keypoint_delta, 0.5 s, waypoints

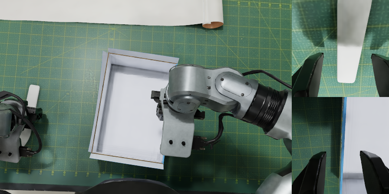R 83 660 57, -1 98 -18, -99 1 13, 31. L -218 770 76, 5 98 20, -99 1 16, 45. Camera 791, 5 99 14, 100 -5 0

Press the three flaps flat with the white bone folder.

R500500500496500501505500499 L500510500502499497493500499
